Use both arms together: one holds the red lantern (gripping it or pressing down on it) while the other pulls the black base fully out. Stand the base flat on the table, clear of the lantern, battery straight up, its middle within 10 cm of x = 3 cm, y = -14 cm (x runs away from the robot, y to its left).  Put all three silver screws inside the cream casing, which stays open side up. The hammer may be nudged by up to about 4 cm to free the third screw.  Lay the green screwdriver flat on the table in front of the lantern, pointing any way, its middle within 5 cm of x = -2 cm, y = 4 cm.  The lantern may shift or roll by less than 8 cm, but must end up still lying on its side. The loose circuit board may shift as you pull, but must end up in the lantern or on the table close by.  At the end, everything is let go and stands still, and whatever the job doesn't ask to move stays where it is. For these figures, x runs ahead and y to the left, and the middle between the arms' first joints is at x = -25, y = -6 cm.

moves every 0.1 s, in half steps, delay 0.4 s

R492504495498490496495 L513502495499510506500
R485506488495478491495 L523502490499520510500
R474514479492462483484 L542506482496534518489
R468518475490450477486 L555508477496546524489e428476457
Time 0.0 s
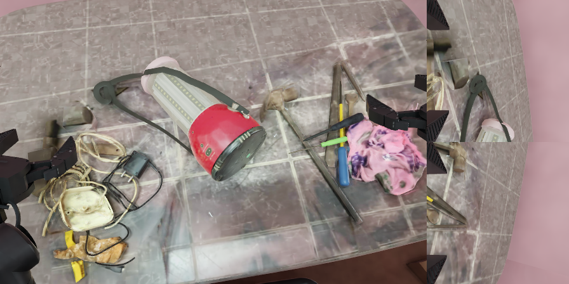C568 R587657344470556577592497538108e599652222 L419663321511559580599500486108e445657204

R467522471486446477478 L561510474495552526484e424470460
R467522471486446477484 L555512471493550527488
R463522470487438473479 L559514472493550525486
R459524466485432470485 L561512474495552526490
R459526466485430468479 L561512472495552528487
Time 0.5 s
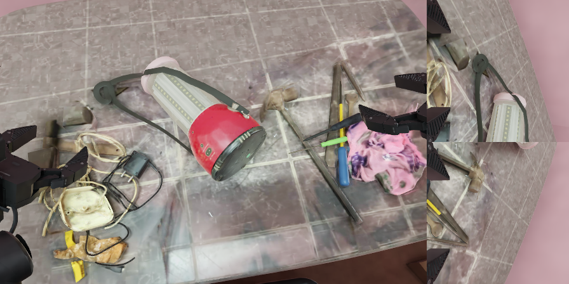C568 R581659339455565561575491565093e614645224 L429663318525562574590513459100e435654198

R457526468485428468485 L559510474493552527490
R463526472487436471478 L561510474493552525486
R470522479490446475485 L558506478495550526490
R477520486494460483483 L559508476495550526486
R485520492495472487490 L559506476497552526490
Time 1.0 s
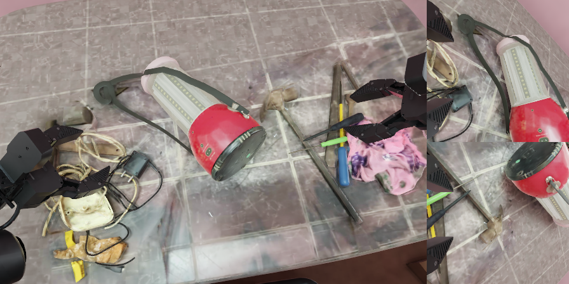C568 R571664331447581526529489595067e632630235 L443665311538572558561528426083e420646196

R486526495495476489494e492480535 L559506476497552526486
R485532492495474489500e490480535 L558506478495552528490
R496520498497486492500 L558506478495552528487
R498506502 L558504480497552526490
L558504480497552526486e498470580
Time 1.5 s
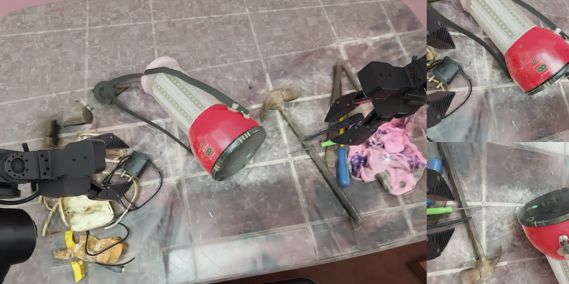C568 R563672324460591495481497598040e632621251 L460667304542585533507533406063e408636207

Re510482503 L562504480497552526490e505470587
Re512480503 L567506472497562532486
R506498501 L581508470494572536490
L579510474495566532486
L568514479497556528490e540442604
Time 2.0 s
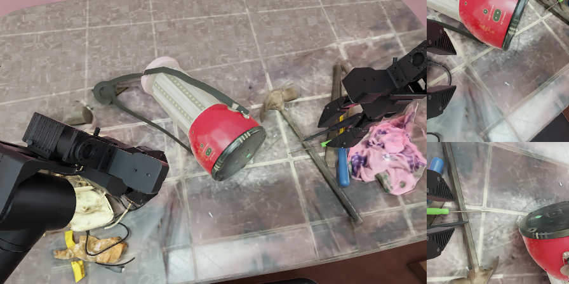C568 R561675324464593490473500596039e631618255 L475669297530595512456525414045e407631226

L546518484498538520488
Re508486503 L533518489501526514492
Re508484503 L523530492499512508494e515484528
L521536494e506482519
L504522496
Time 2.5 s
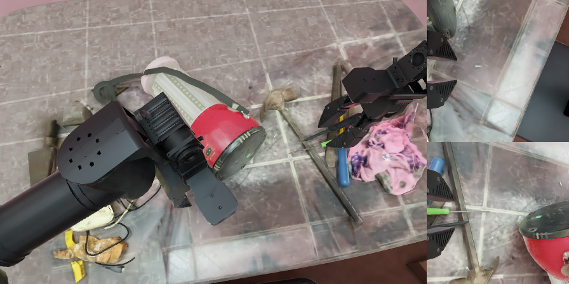C568 R562675324464593490473500596039e632616256 L491671290508600498416506446028e417625249

L500508498
hold
hold
R485516492500500500475 L507518491
R469530485500500500475 L514538477
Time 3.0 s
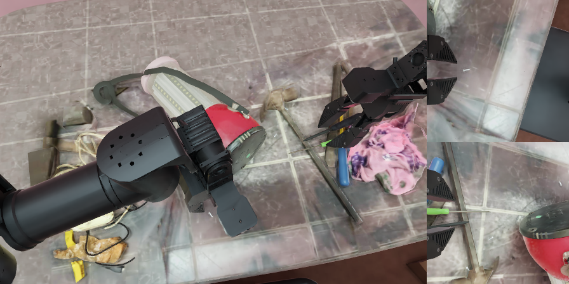C568 R562675324464593490473500596039e633614256 L497678287502600496410500456020e421621256

R472542481500500502482 L513552473
R481546486500500502493 L508554483e497490506
R493538491 L503538492e495476514
R497528494 L492520501
R500516500 L496514502
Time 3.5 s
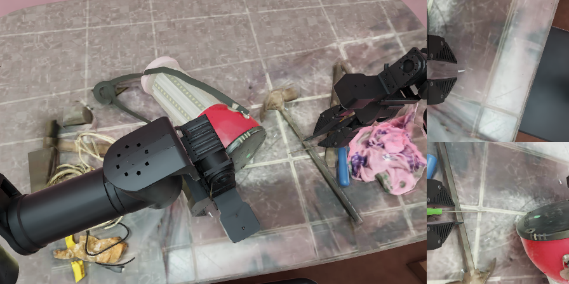C568 R559678322464593491474500596018e632616256 L499682286502600498410500456020e421623255

R500512498 L496512500
R498508500500500500486 L498508500500500500480e497482510
R500506498500500500486 L498508498500500500480e495478512
R500504498498500500492 L496508500500500502487
R500504498 L496510498
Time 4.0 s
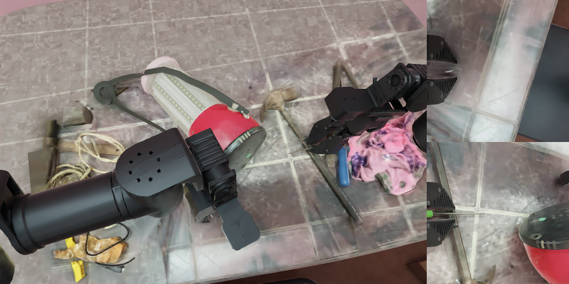C568 R557685321463593490474500596014e631618255 L499690284502600497410500456020e421621256

R498504498 L496510498
R498504498 L496508496e497486508
R498484498 L496488498e495476512
R498462498 L496468498
R500446502 L498450502
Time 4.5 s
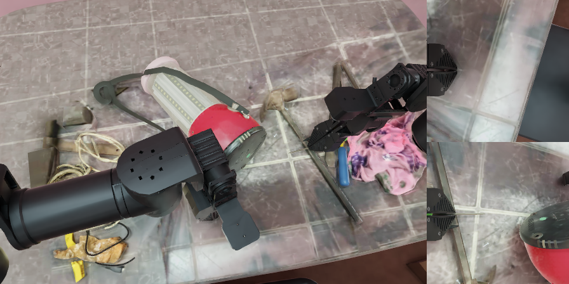C568 R557685321463593490474500597002e631618255 L500690285502600497410501457003e421618257

R501444506 L500446504
R500466504 L500468504e495474510
R500486504 L500488504e497482508
hold
hold
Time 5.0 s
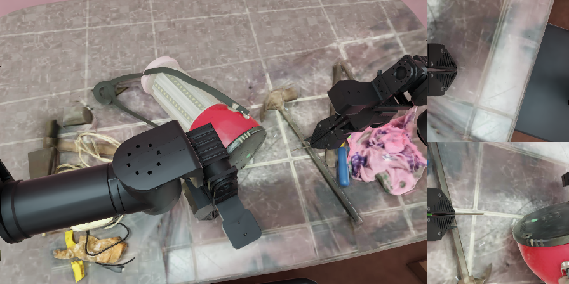C568 R557678320464593489474501596002e632617256 L499684284501600496410499456003e420614259

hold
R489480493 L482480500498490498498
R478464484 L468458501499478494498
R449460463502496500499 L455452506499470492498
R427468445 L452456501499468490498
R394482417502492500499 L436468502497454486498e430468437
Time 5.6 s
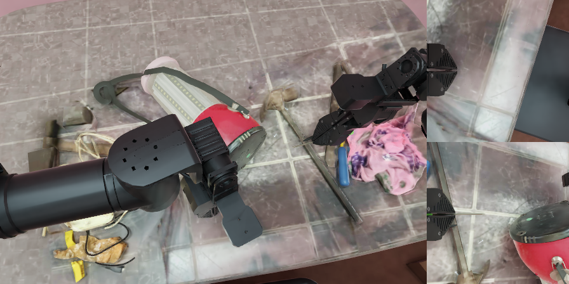C568 R557675320464593489474501597002e632616257 L498680284502600496411500455003e418610259

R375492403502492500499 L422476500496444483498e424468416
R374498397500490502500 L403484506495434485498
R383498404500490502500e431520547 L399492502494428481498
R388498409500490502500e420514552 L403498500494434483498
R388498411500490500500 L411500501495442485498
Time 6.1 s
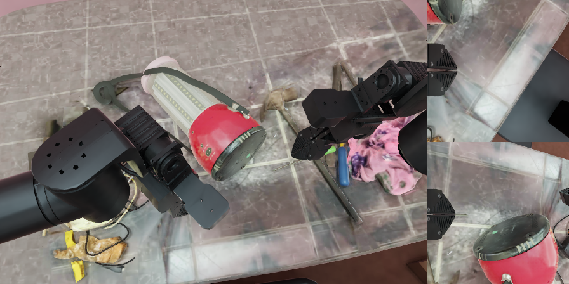C568 R540668308465593490473500596000e627618260 L485671284513599496431506428003e404605247

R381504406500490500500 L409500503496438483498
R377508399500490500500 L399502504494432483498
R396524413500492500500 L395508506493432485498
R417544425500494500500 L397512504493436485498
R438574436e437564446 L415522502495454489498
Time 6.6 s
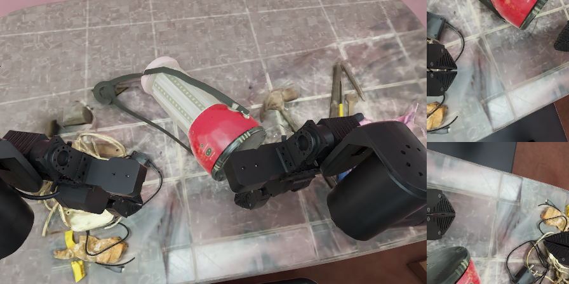C568 R511668285465593488468500595000e607625270 L461669285530595503485508401003e389596221

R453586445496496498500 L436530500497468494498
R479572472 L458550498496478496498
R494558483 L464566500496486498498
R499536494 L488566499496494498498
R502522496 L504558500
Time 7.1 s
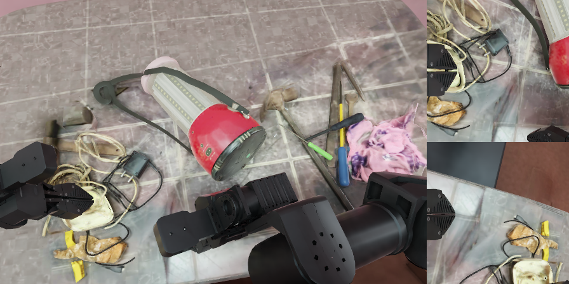C568 R489677268465593488464498593000e584637267 L438671287538591517537502407003e386585203

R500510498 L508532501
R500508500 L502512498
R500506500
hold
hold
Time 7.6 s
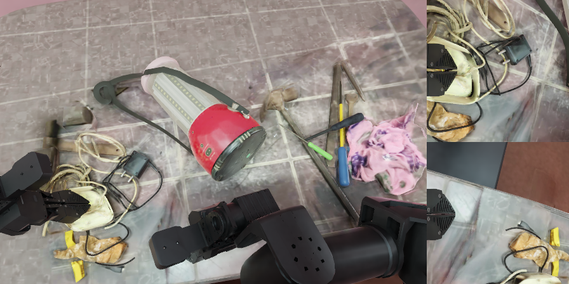C568 R488688265465593487463500593000e583643259 L434685287538591519545500411003e386588204

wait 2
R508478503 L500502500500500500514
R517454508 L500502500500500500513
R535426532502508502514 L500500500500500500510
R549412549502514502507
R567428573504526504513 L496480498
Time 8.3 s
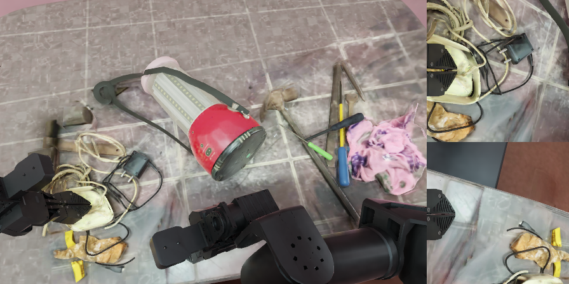C568 R488689265465593486463500593000e584643259 L434685287538591519545500411003e386588204

R578454586503536506508 L492460497
R592482582502542504518 L483440512496478498521
R595492580502544502514 L478432524493458493521
R606498571498548502512 L475436534493450493538
R616498570498550502506 L476446536491446493528
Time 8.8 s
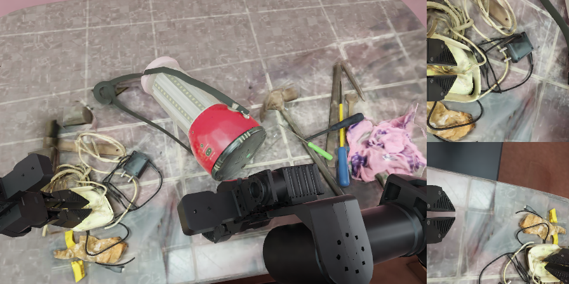C568 R498672274463592490472500596008e589637266 L434685286538591518545499411014e386588204

R624500563500550502505 L478452536491446493540
R627500559500550502500 L478454540491448493530
R635502558498552504500 L474458542489448493540
R642502564498554504500 L472460543489448493529
R629510557500546504500 L469464547491446493521
